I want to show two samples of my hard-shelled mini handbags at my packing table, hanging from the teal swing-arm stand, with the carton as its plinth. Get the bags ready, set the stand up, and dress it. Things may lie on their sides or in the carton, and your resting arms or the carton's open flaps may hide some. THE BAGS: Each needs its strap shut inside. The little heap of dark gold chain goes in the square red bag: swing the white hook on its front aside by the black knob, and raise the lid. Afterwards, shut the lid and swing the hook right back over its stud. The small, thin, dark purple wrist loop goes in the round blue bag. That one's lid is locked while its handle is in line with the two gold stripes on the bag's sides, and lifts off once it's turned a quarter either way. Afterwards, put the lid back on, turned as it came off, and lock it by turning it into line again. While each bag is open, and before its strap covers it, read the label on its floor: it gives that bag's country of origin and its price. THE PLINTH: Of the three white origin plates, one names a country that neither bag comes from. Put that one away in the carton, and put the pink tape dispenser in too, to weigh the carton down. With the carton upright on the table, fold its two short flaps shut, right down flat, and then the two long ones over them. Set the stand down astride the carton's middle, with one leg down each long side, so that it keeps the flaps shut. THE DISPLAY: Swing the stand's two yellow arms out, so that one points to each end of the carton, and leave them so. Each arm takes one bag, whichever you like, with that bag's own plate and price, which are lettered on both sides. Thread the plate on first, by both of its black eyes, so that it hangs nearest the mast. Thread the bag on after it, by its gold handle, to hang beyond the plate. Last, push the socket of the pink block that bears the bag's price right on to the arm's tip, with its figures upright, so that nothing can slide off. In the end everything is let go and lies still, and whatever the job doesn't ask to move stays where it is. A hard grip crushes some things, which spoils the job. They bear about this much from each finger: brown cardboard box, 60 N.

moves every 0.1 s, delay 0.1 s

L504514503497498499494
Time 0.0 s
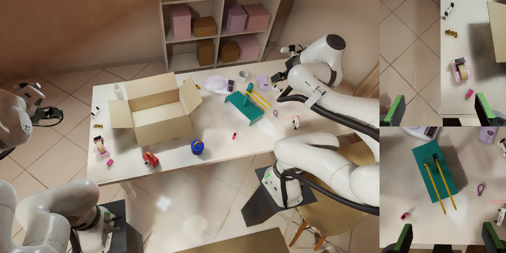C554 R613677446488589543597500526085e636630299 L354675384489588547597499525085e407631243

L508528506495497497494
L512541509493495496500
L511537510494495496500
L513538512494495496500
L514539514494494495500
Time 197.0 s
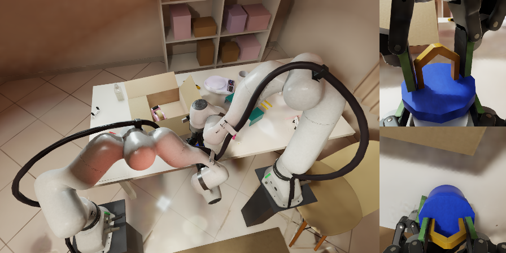C554 R513757402500600501585500553045e593611375 L513767406478517596597500523070e453662345

R501499500500501499519 L497500500499500500515
R501499500500501499519 L497500500499500500515
R500499500500501499513 L499497501500500500509
L502491504
L504490504
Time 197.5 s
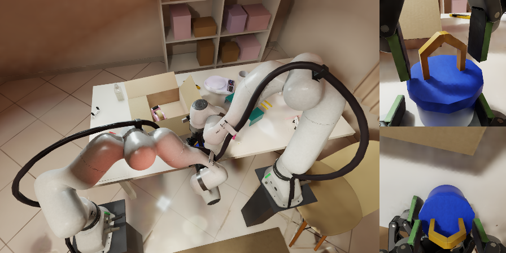C554 R513757402500600501585500553064e593611375 L511770405477518596597502523085e453662346

L504490504
L504490503
L504492502
L503495501
L502498500
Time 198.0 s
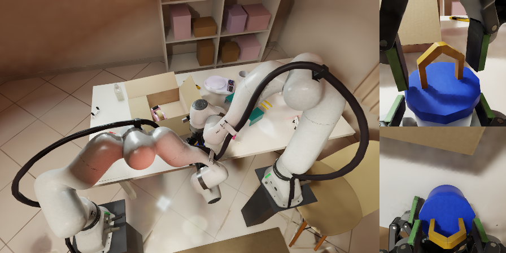C554 R513757402500600501585500552064e593611375 L512767406477518596597500523085e453661346

hold
hold
hold
R501485501 L504499484
R501470501 L507496470
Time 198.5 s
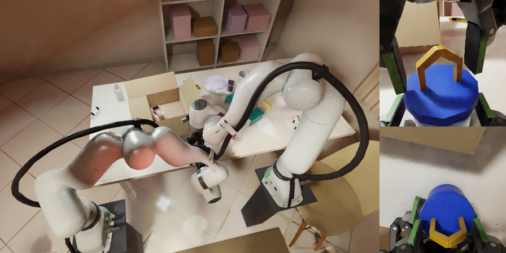C554 R513757402501600501585499552064e593611374 L512767406477518596597500523085e453661345

R501462500 L508494462
R508455501 L503490455501499502500
R517453501499500501500 L497486453501497503500
R522458502 L492485457501497503500
R534468505499501501495 L479483467499495505500
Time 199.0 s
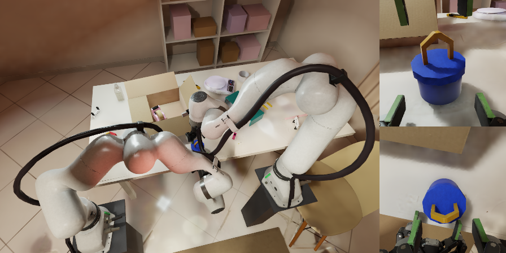C554 R514744403501600501586498550064e600607368 L516766392478520596597502522085e455660341

R545479509500502501495 L466481476497494508500
R553486512500503501500 L456479482496493509500
R546492511500503501500 L461480489497495509500
R547492510500503502500 L458480492496495510500
R547491510499503502500 L454479494495495511500
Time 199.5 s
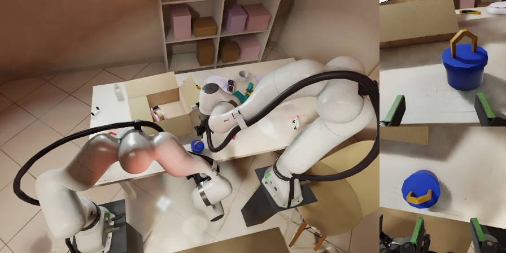C554 R526736406502600501589498546059e612604358 L507762382471522593596509528085e454655340

R552490511499503502500 L449479494494494512500
R544491510500503502500 L457480496495495511500
R545491510500503502492 L457479496494495511500
R546491510500503502492 L455479495493495511500
R550490511500504501494 L451478494492494512500
